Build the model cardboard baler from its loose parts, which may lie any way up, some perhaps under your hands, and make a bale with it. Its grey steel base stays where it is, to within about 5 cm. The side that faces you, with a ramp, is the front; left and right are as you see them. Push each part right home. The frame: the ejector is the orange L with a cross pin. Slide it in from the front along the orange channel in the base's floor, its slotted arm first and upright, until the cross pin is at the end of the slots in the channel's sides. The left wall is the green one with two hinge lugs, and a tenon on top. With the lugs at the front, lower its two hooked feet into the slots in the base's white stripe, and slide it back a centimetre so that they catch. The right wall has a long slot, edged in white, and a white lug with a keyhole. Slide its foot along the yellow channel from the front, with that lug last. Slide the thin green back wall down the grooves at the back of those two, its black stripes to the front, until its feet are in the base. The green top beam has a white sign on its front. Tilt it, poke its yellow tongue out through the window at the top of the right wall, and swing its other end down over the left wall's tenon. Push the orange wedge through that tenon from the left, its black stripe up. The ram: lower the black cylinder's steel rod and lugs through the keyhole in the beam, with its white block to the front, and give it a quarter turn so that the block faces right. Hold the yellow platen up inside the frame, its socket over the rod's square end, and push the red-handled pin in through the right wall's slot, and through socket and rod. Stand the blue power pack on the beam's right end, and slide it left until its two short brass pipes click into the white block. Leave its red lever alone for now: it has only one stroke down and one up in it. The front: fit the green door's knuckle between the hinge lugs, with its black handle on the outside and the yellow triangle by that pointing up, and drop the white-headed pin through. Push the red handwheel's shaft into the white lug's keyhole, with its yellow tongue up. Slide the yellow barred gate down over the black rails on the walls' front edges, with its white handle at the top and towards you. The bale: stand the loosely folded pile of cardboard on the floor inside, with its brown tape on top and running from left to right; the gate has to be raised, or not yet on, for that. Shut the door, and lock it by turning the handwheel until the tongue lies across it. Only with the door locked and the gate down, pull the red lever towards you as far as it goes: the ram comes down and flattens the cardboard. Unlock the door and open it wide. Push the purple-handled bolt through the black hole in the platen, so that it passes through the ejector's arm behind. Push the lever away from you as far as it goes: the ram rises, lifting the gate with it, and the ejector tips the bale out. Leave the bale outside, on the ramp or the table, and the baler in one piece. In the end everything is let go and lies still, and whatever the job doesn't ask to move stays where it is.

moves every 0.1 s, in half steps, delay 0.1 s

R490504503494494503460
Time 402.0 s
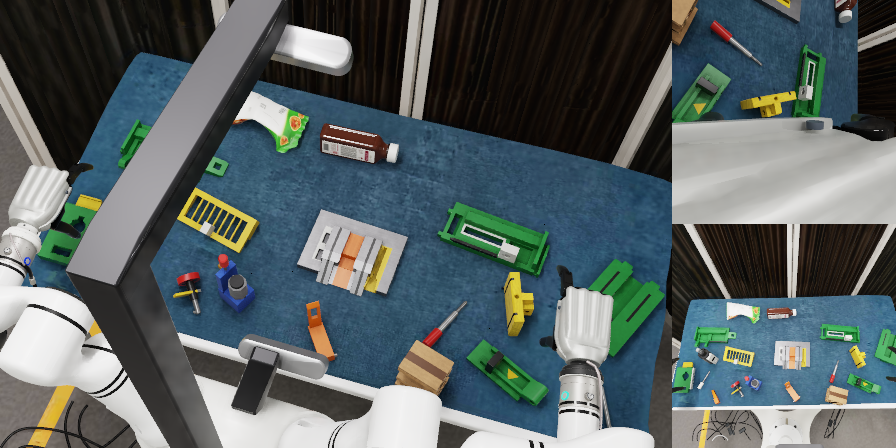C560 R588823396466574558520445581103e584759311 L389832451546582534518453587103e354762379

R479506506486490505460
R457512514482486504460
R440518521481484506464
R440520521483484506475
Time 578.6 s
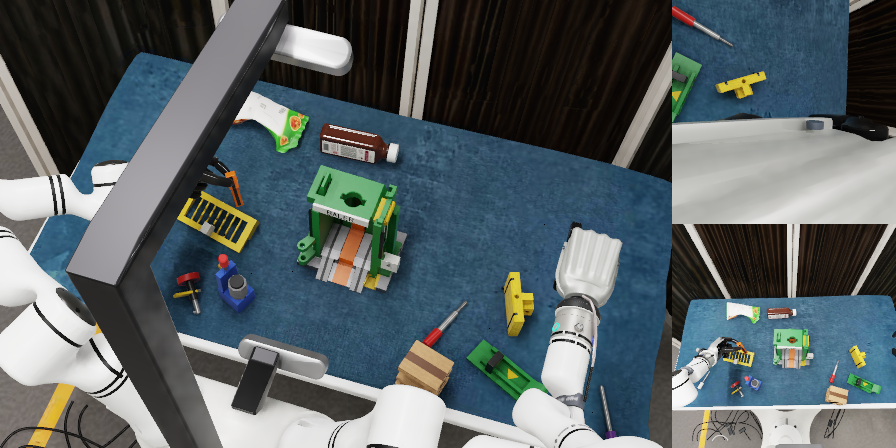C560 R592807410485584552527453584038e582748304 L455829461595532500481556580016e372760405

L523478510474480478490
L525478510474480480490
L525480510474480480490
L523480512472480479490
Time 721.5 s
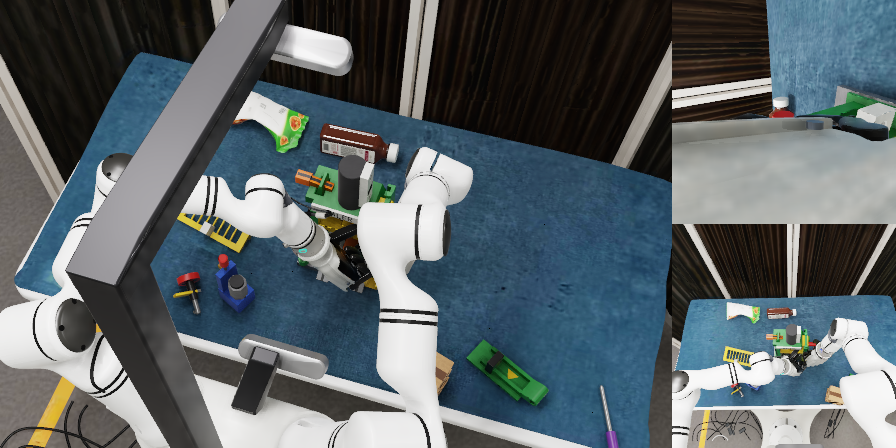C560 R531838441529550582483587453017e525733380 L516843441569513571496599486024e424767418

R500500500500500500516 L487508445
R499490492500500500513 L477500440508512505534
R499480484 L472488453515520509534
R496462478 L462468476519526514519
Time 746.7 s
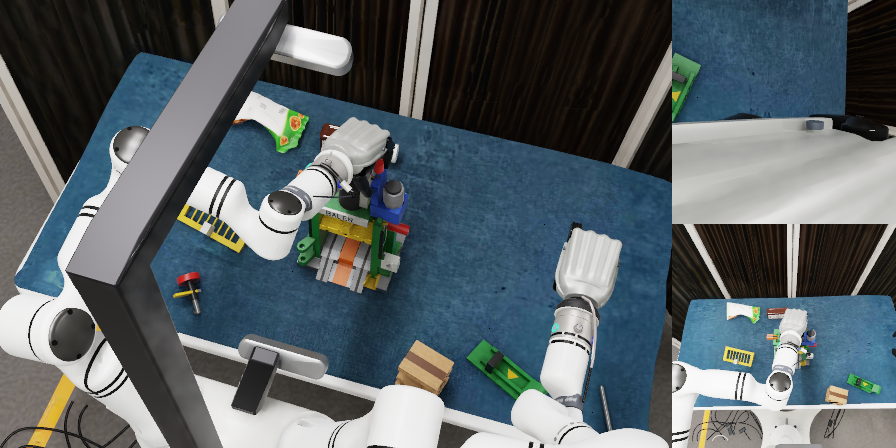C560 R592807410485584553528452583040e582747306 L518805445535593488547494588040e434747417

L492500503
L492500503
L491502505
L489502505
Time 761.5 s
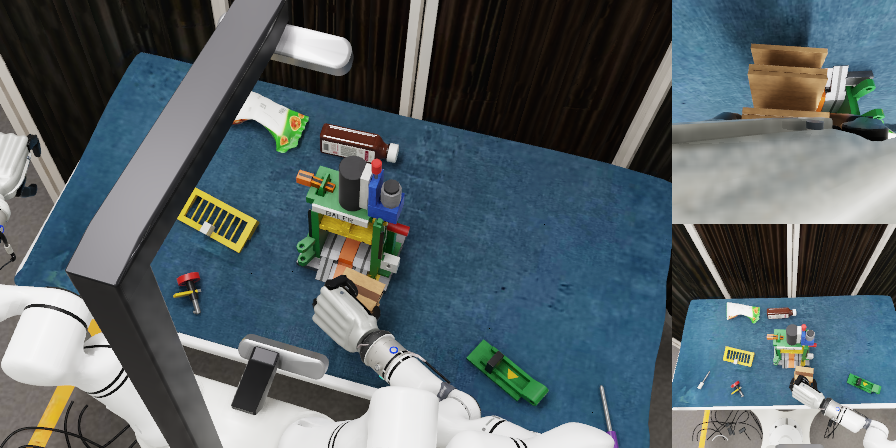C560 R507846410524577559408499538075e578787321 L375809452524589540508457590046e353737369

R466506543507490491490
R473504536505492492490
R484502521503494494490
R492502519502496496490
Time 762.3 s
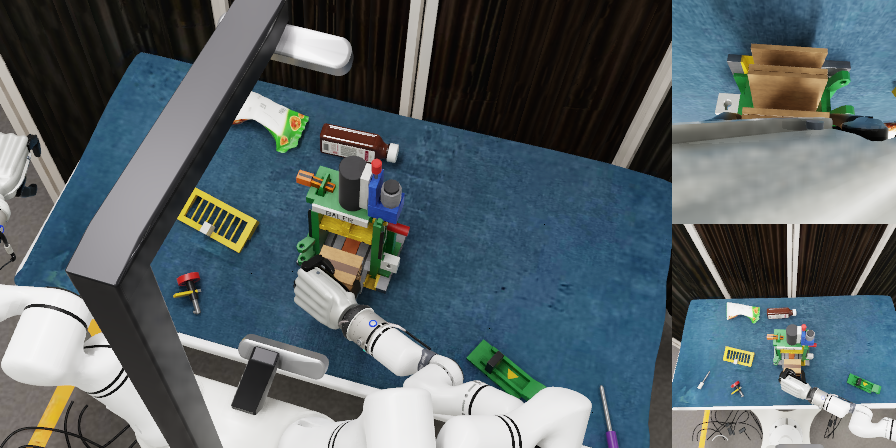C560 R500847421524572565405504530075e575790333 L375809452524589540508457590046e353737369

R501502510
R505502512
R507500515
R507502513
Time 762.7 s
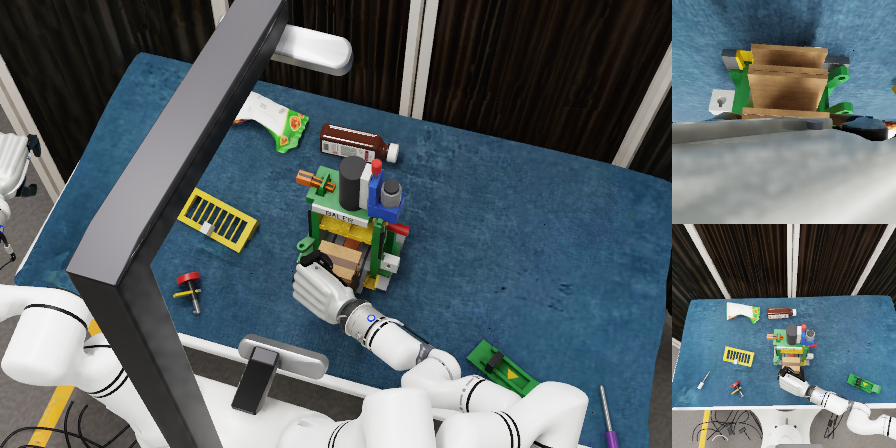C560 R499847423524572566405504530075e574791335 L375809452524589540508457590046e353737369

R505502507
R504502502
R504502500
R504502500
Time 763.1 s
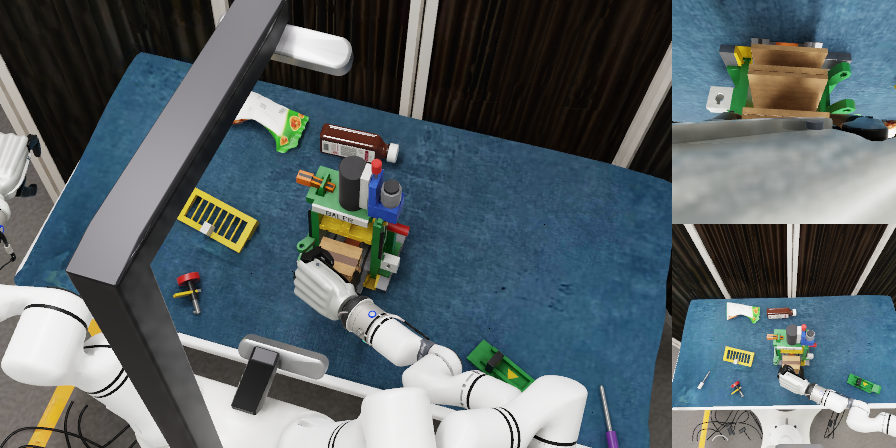C560 R500847425524571566405505530075e574790337 L375809452524589540508457590046e353737369

R504504498
R504504498
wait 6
R501500506
R505500512
R503498512
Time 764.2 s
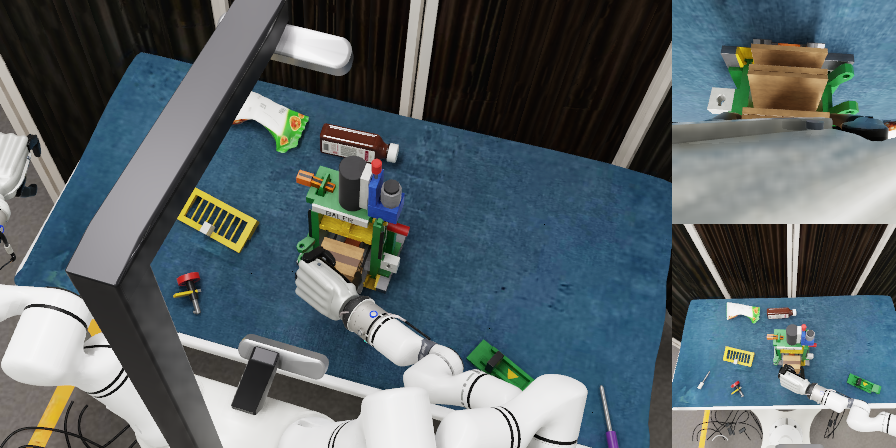C560 R501848425524572565405505530075e574789338 L375809452524589540508457590046e353737369

R503498512
R503498514498498500490
R503498514
R503498514
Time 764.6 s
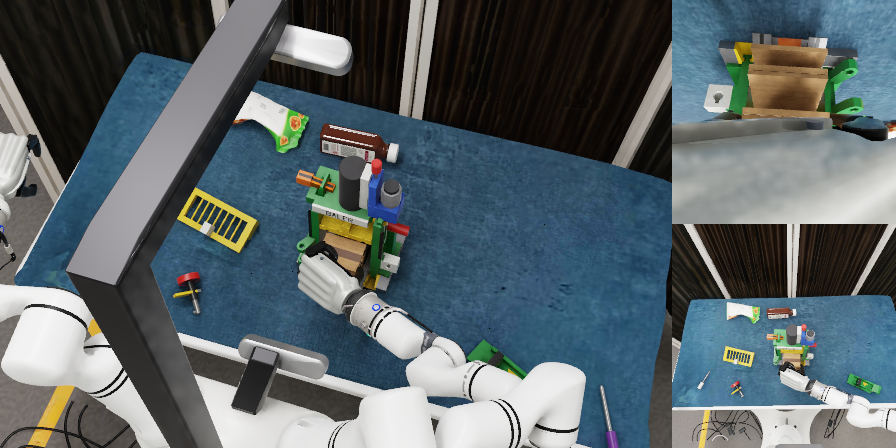C560 R502847428524572565405505530075e574787341 L375809452524589540508457590046e353737369

R503500512498500500490
R503498512
R503498512
R505498514498500502490
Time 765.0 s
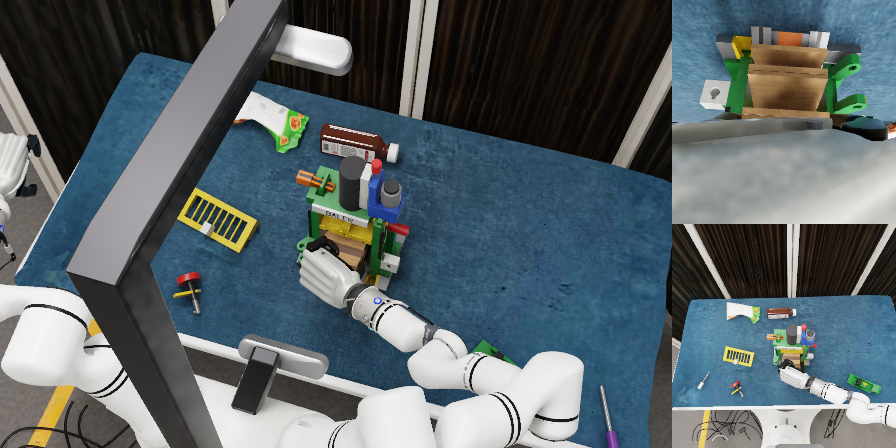C560 R502847430524573564405505530075e574785344 L375809452524589540508457590046e353737369

R505498512
R503498514
R503500514
R503498512
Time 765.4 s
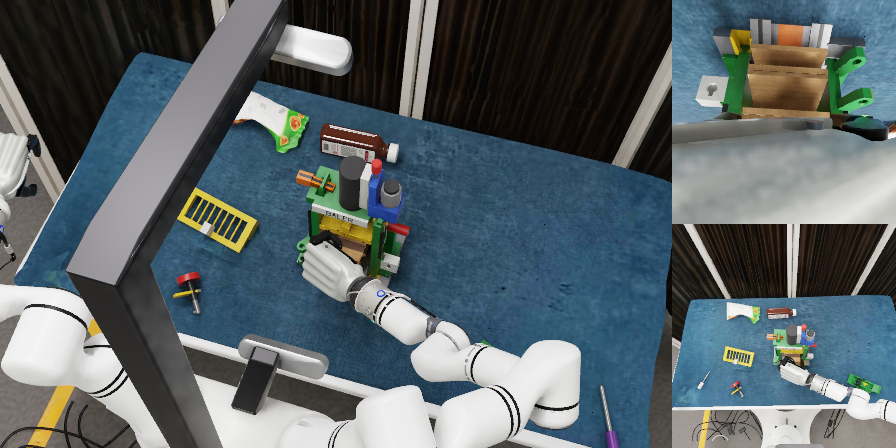C560 R503847433523574563405505530075e574783347 L375809452524589540508457590046e353737369

R503498512498500500490
R503498514
R503500512
R503500512
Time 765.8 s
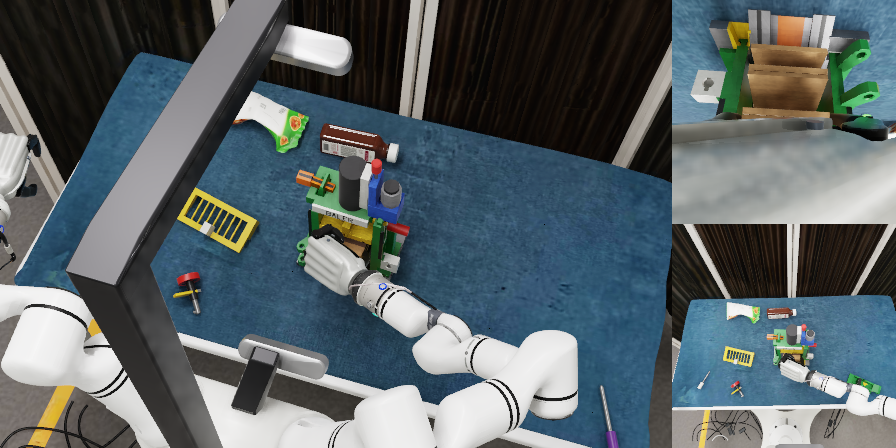C560 R504847435524575562405505530075e573781350 L375809452524589540508457590046e353737369

R503500514498500500490
R503498514
R501500506
R500504502
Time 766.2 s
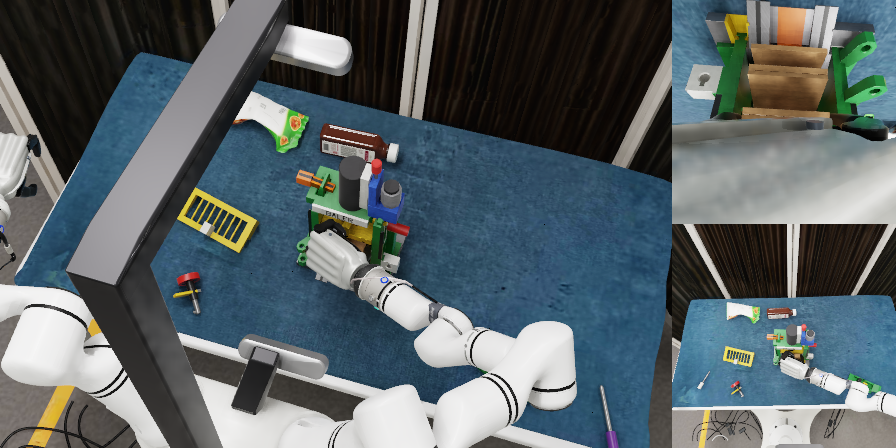C560 R505847437524575562405505530075e573780352 L375809452524589540508457590046e353737369

R498508500
R496508500
R496510498
R496510500
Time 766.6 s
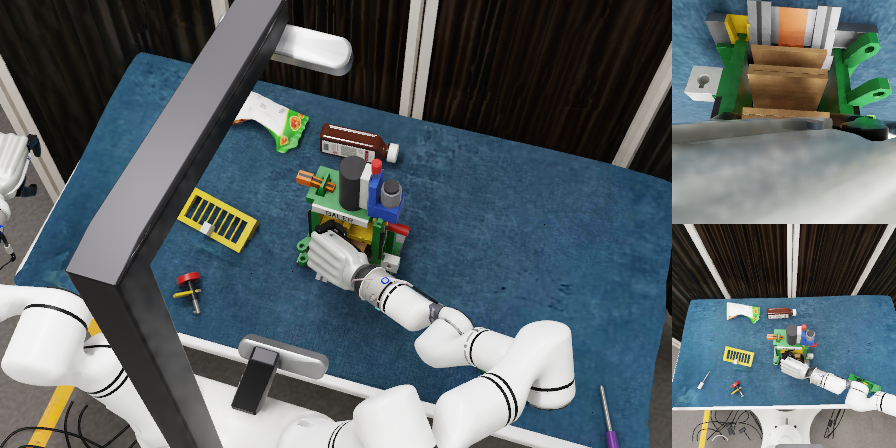C560 R505849438524575562405505530075e572780353 L375809452524589540508457590046e353737369

R496506500
R496504498
R496502498
R496502498
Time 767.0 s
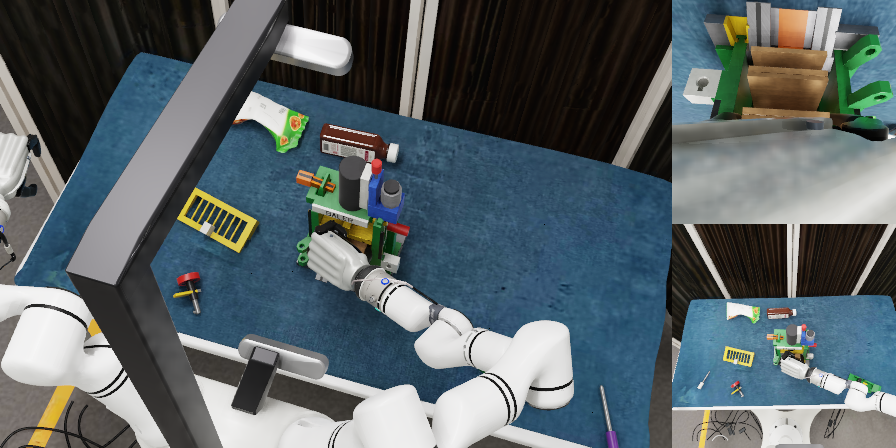C560 R505849438524575562405505530075e572780353 L375809452524589540508457590046e353737369

R496502498
R496502498
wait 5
R500500500500500500520
R500500500500500500520
R500500500500500500515
hold
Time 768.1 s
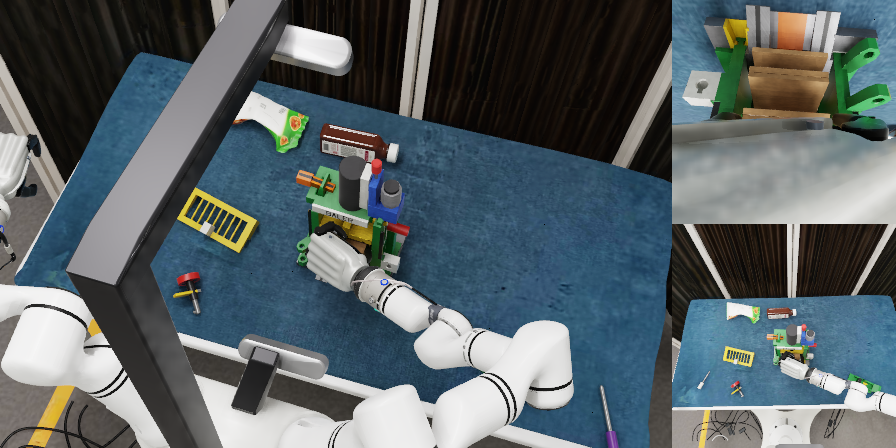C560 R505850438524575562405506530082e572781353 L375809452524589540508457590046e353737369

hold
hold
hold
R497498492
R494498483
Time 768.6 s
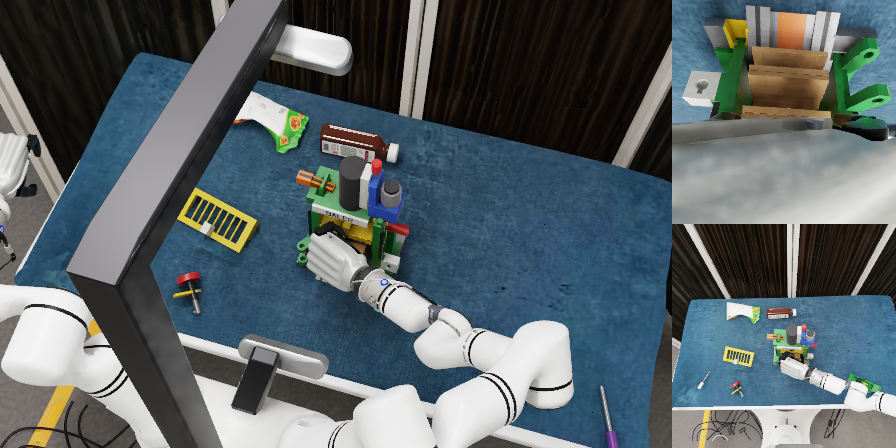C560 R505850437524575562405506530083e572781352 L375809452524589540508457590046e353737369

R492500477
R494502477
R497512488508498499460
R500524498519498494460
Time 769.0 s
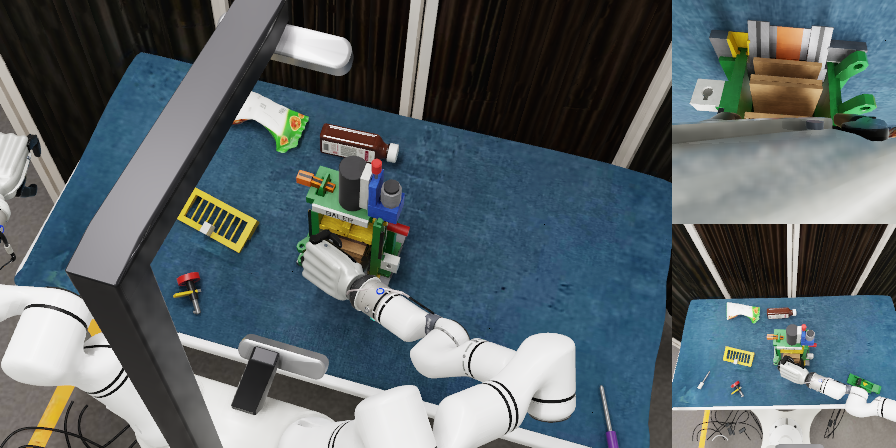C560 R503850433524574563405505529076e572784349 L375809452524589540508457590046e353737369

R502534498523498492469
R500534496521498494490
R500530498519496494495
R500524500516498495500
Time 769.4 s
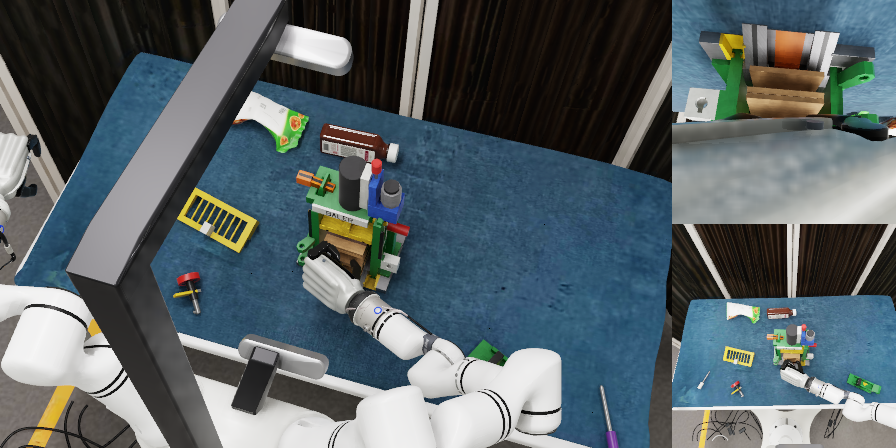C560 R503855433526562574404506528035e569791347 L375809452524589540508457590046e353737369

R500518500514498495500
R500512498508500499500
R500512500508500499500
R502514500510498497500
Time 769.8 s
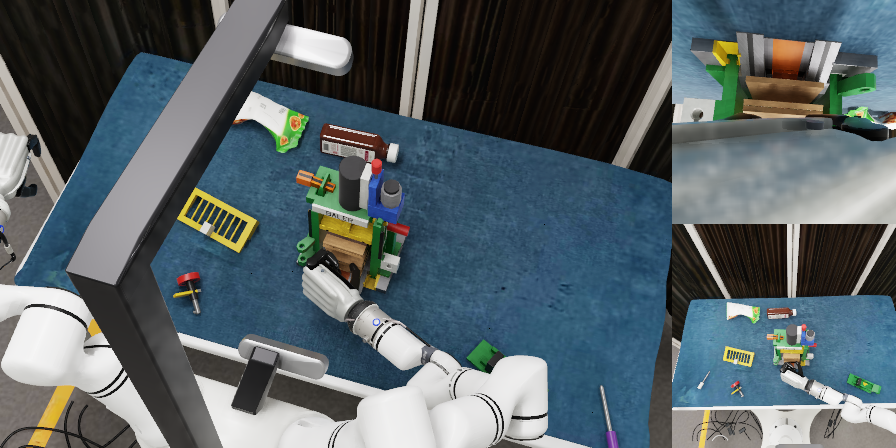C560 R503858434526555579404506528035e566796346 L375809452524589540508457590046e353737369

R500518498511498495500
R500516500511498495500
R500510500506500499500
R502504498
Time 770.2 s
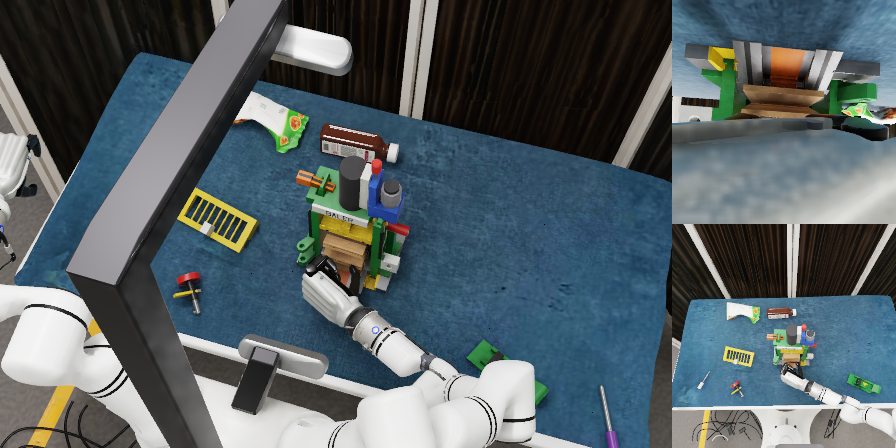C560 R503861434527549583404507527035e562800346 L375809452524589540508457590046e353737369

hold
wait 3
R502500504
R503500508
R503500512
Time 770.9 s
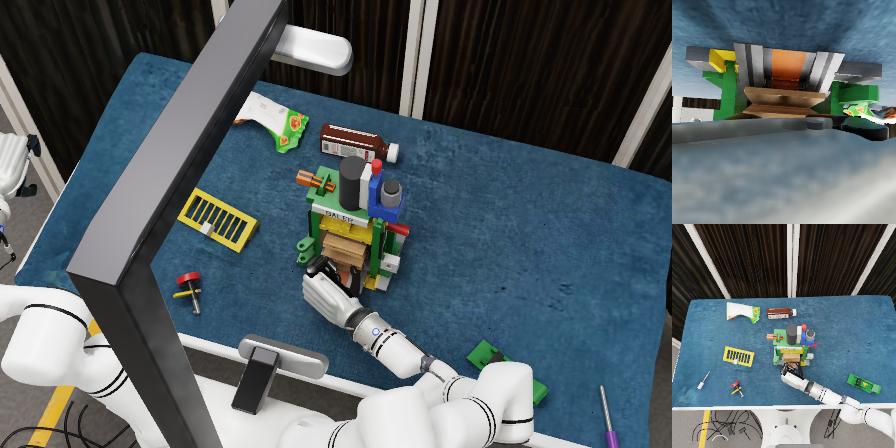C560 R503861434527548583404507527035e562800346 L375809452524589540508457590047e353737369

R503498514
R503498514
R505498514
R503498514
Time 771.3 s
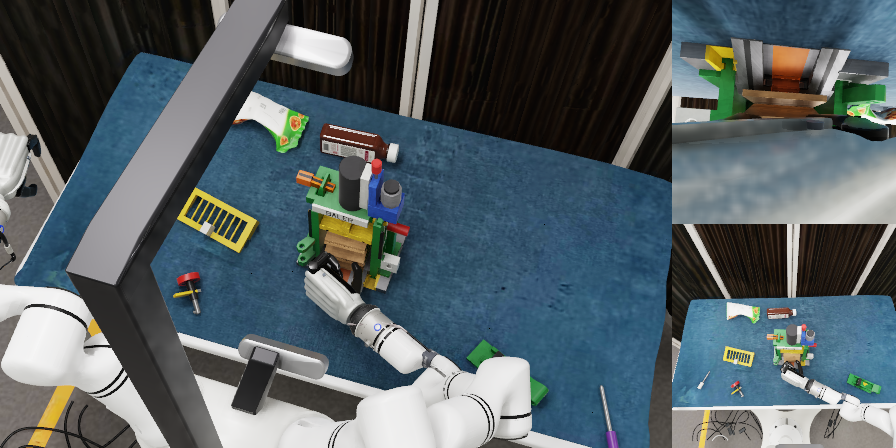C560 R504861436527548583404507527035e561800348 L375809452524589540508457590047e353737369

R503498514
R503498514
R505498514
R505498514
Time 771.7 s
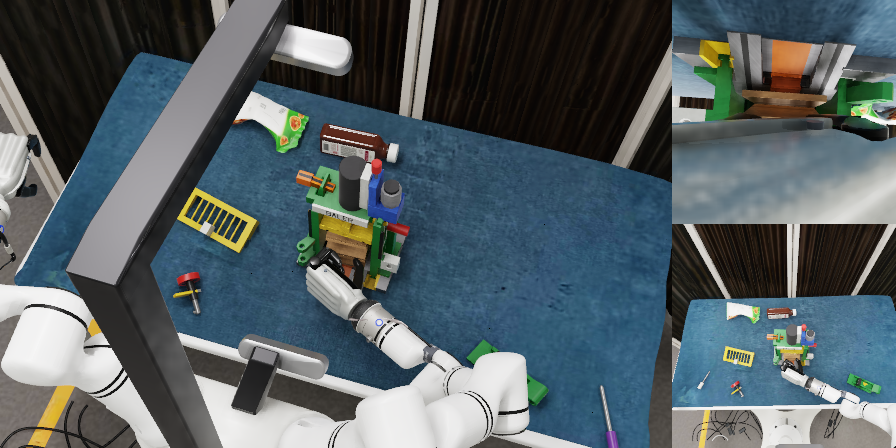C560 R505862438527548583404507527035e560800350 L375809452524589540508457590047e353737369

R505498514
R503498512
R503498512
R501498510
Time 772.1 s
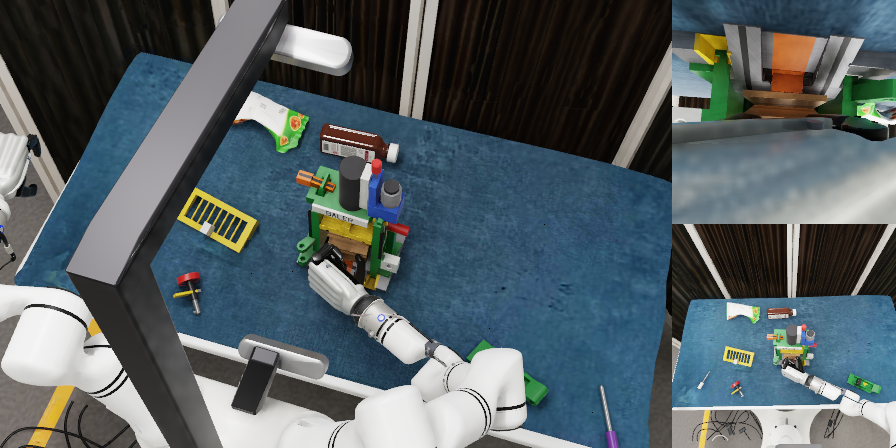C560 R506862440527548583404507527035e559799351 L375809452524589540508457590047e353737369

R501498506
hold
hold
hold
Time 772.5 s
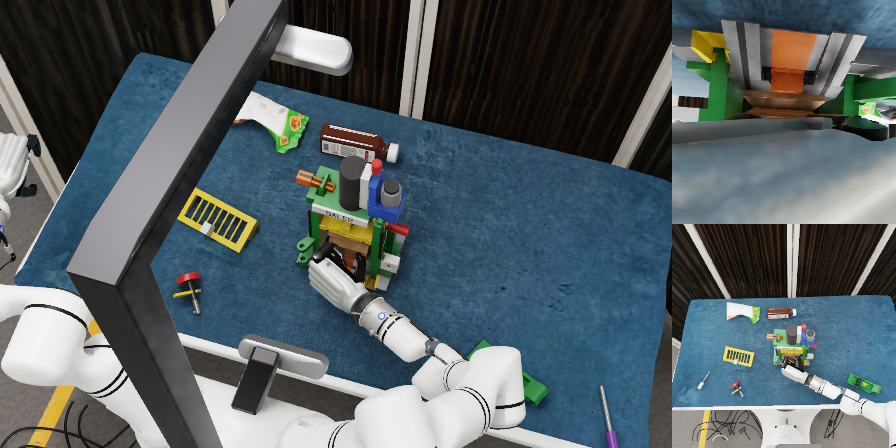C560 R506861441527548583404507527035e559799351 L375809452524589540508457590047e353737369

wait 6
R490498475
R481500450
R487496441495504512518
R503490446492510523518
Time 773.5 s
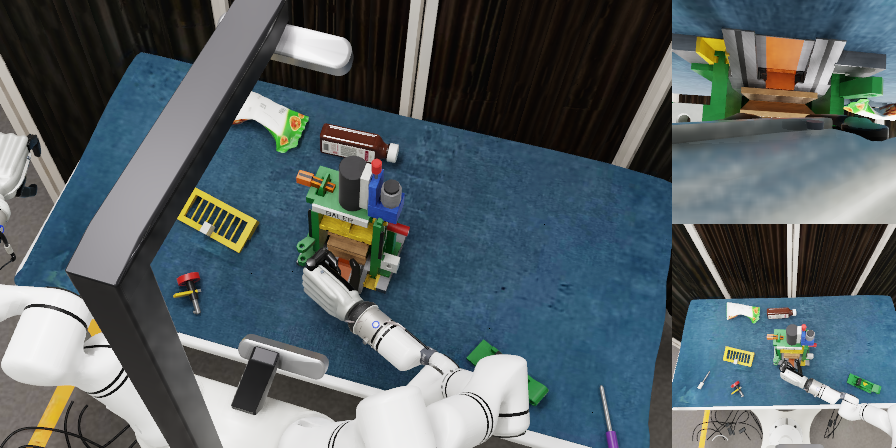C560 R503860435526548584404505527037e561800347 L375809452524589540508457590047e353737369

R519474451491516529510
R526466454491518531505
R538456453489520531500
R546450454487522531500
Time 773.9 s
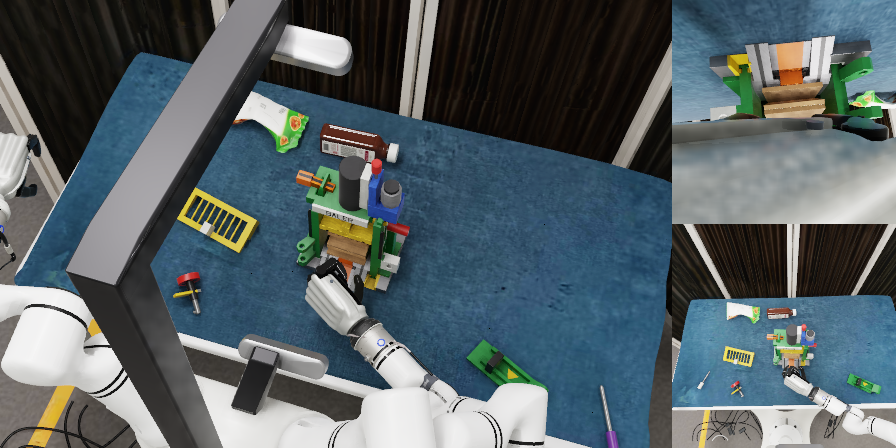C560 R505854426524558578408487537044e566800337 L375809452524589540508457590047e353737369

R556444455485522529500
R562442456485522529500
R570442460485524527500
R576442465485526527500
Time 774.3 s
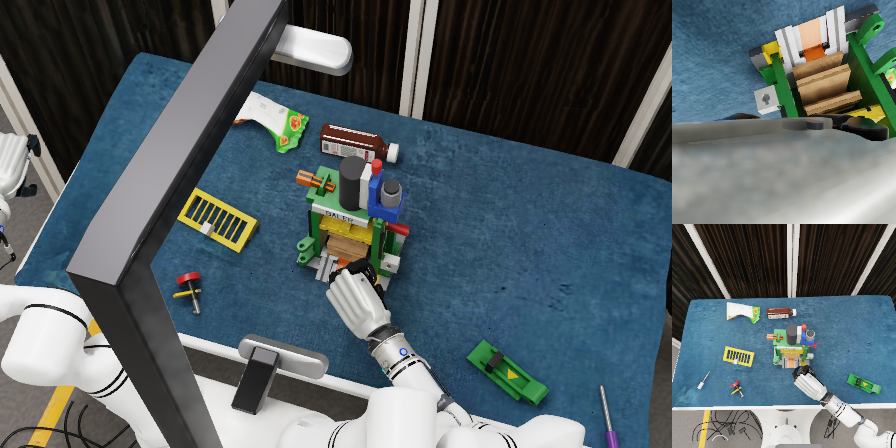C560 R516842418521570569419473552044e574793324 L375809452524589540508457590047e353737369

R581444473484526525500
R584446480484526525500
R579456489486524521500
R573464495488522517500
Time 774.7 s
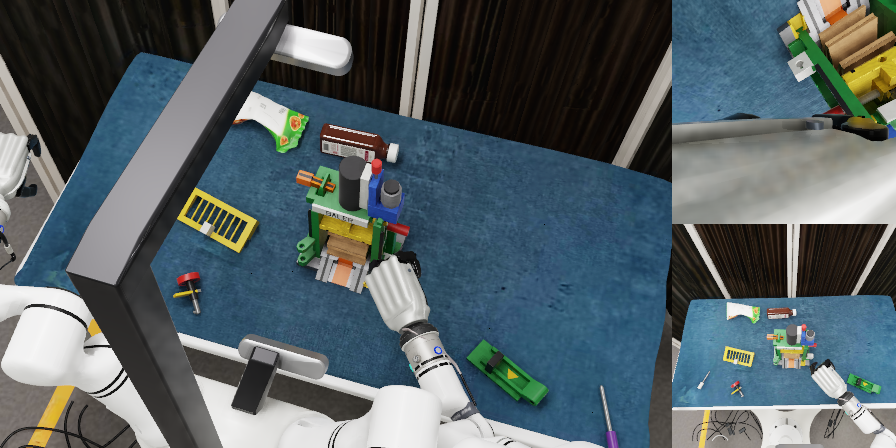C560 R531831414518580557436465568045e579783313 L375809452524589540508457590047e353737369

R560472498489518513500
R562476502489518513500
R566478506489520513500
R562480508491520511500
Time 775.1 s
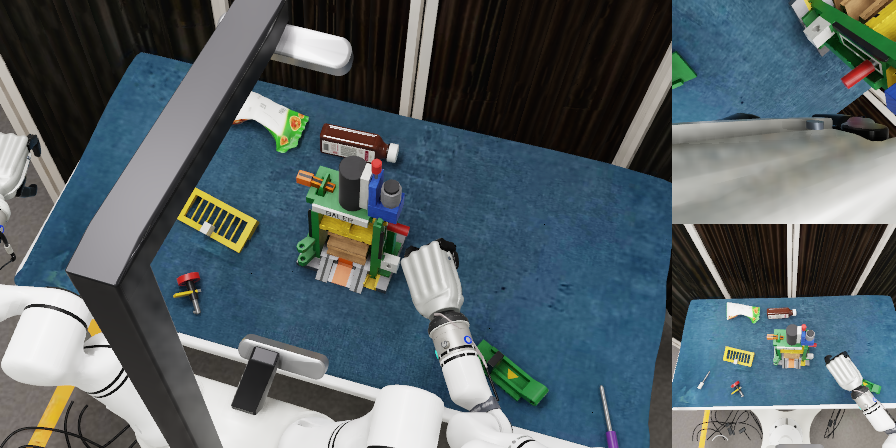C560 R544825414516586549450465579045e581774309 L375809452524589540508457590047e353737369

R561484514491520513500
R565488518489522513500
R559488517491520511500
R554494521491520511500
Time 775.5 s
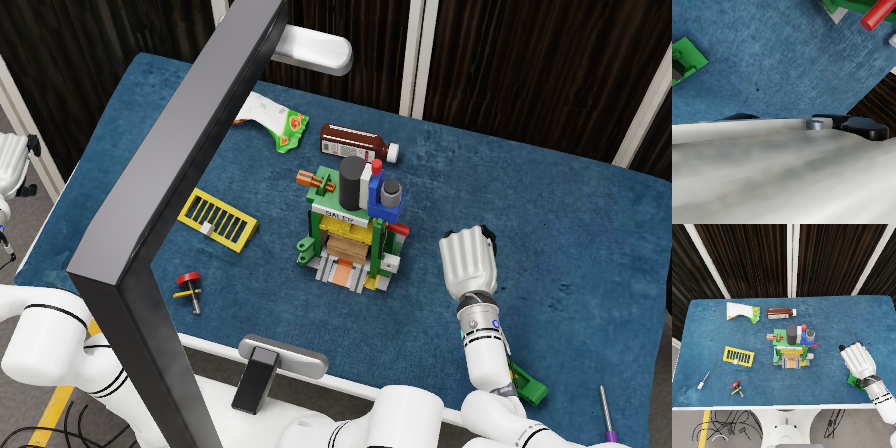C560 R558822417515590540467466588045e583768309 L375809452524589540508457590047e353737369

R562498526489522511500
R554498525491520509500
R554504525491522509500
R558512527491526513500
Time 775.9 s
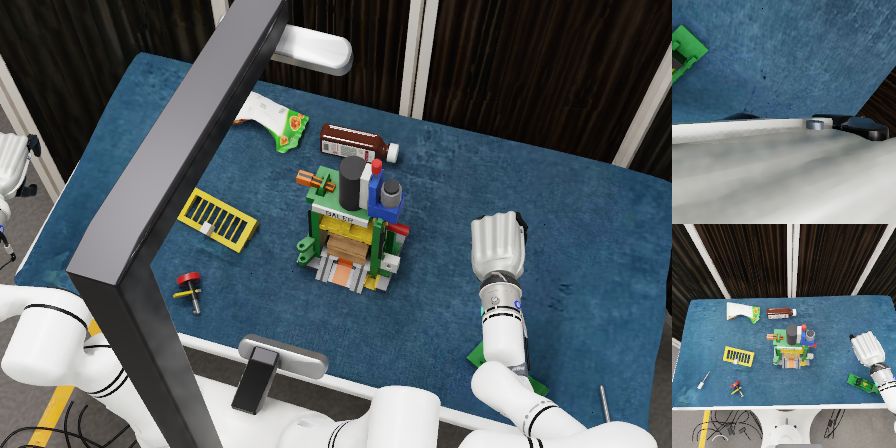C560 R569822422513594532483471594045e584764314 L375809452524589540508457590047e353737369

R546508522493520507500
R539514518491522507500
R543526516489528509500
R541536508487534511500
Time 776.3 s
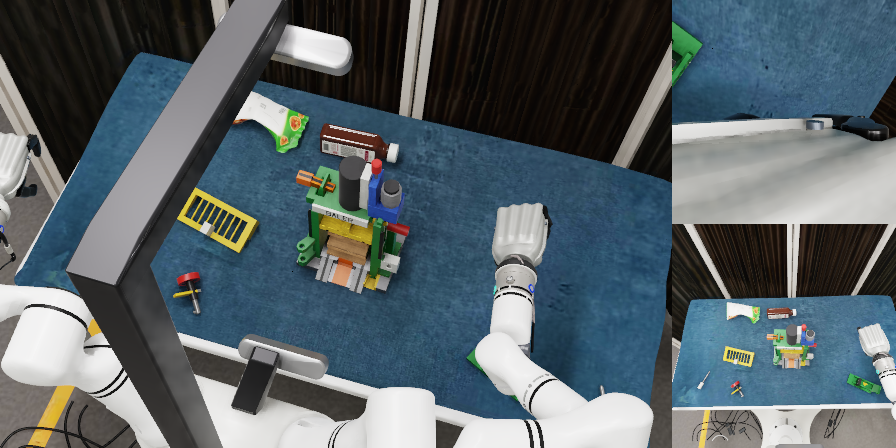C560 R579825426511596524502476597045e585762323 L375809452524589540508457590047e353737369

R528542499487534511500
R508548479487534509500
R497552464487536507500
R479552450488532505500
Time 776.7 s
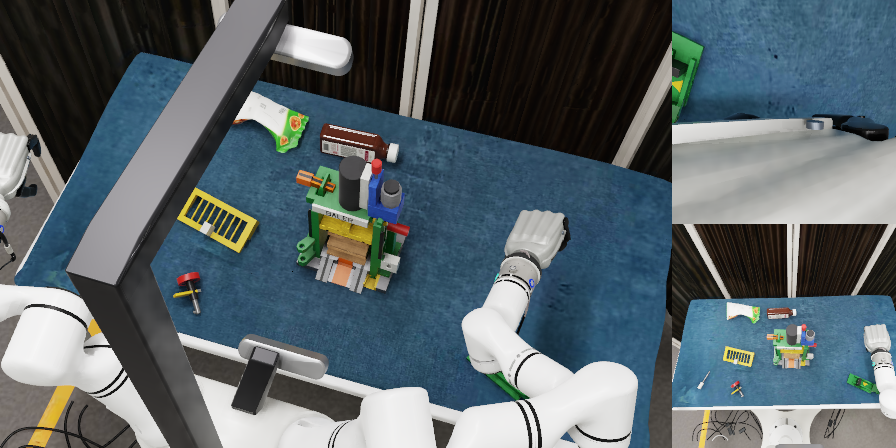C560 R585833424510599513528485595045e583765333 L375809452524589540508457590047e353737369

R473546443488528503500e480542544
R473540449488522503500e481536536
R473534449490520499500
R467534445490520497500
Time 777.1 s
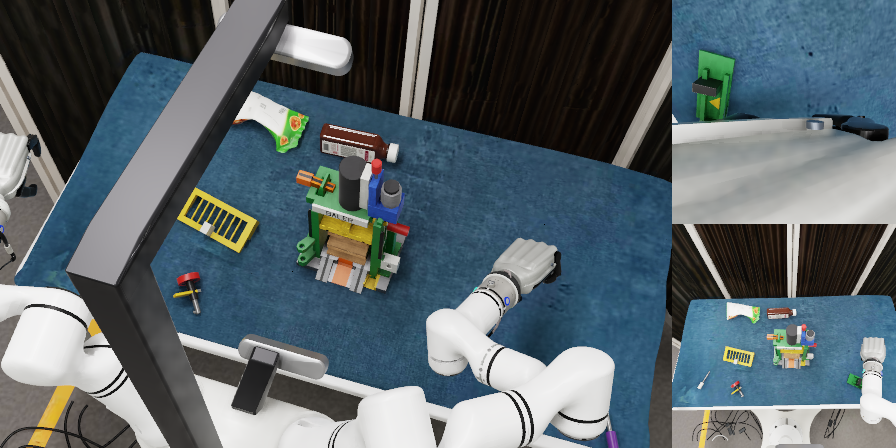C560 R581841414510599503546493588045e579774341 L375809452524589540508457590047e353737369

R461538440488520497500
R473524461492512497500
R473524463492512495500
R474526457491516493500
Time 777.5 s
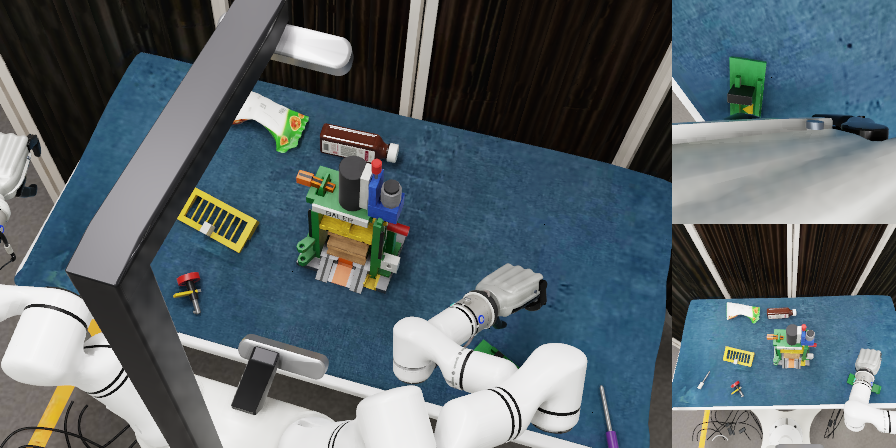C560 R576847404512599496557496582045e574784346 L375809452524589540508457590047e353737369

R468532455489514493500
R477522466490510495500
R482520474493510493500
R486518481493512491500
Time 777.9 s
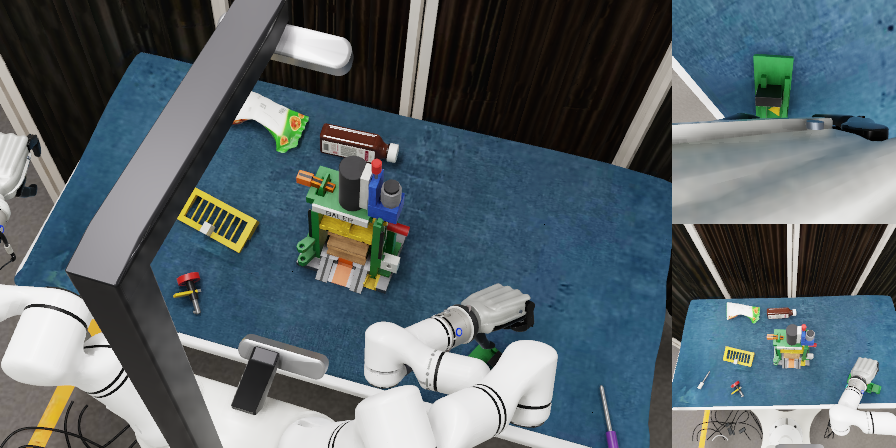C560 R571852396516598488565499576045e566792351 L375809452524589540508457590047e353737369

R486518483493510493500
R491510491494506495500
R498510496
R500512498
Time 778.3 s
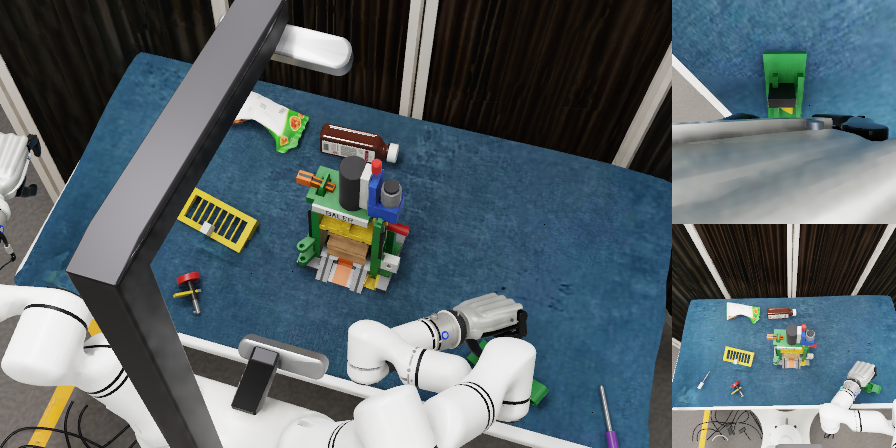C560 R570855394519597483569499572045e561796353 L375809452524589540508457590047e353737369

R500514496
R503516494
R503516494498500500500
R501512494
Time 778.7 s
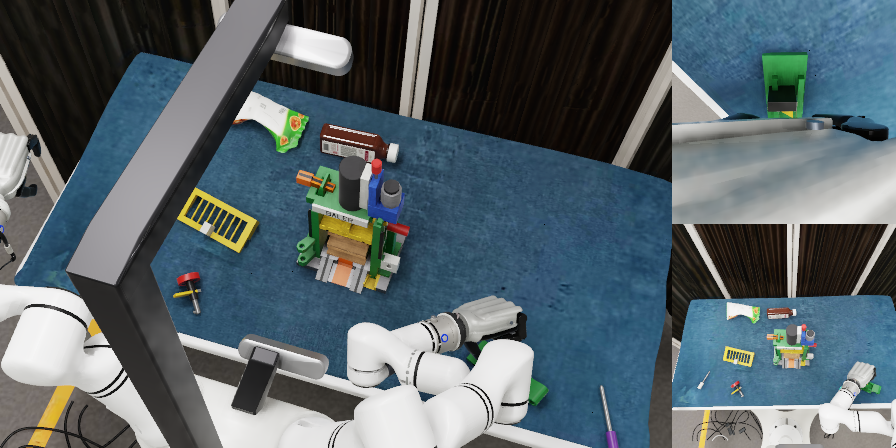C560 R570857393519597483569499572045e561797353 L375809452524589540508457590047e353737369

R498506496
R500504498
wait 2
R502514496
R505528494
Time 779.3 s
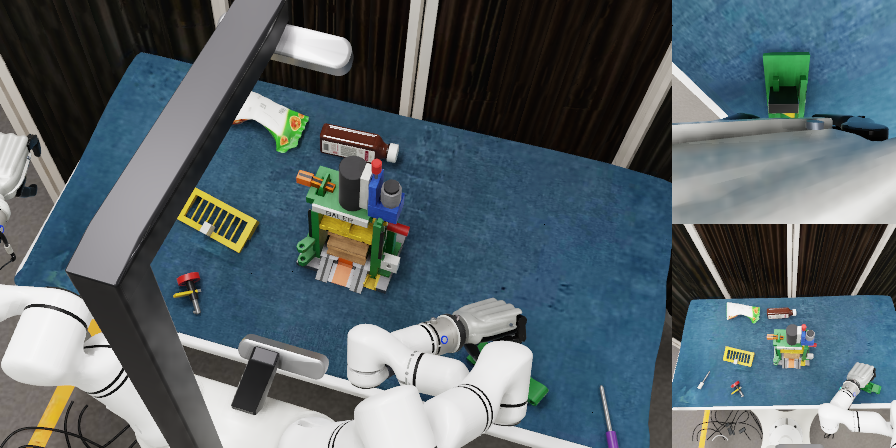C560 R570858393519597482570499572045e560798352 L375809452524589540508457590047e353737369

R505532492
R505528492
R505522494
R504518496
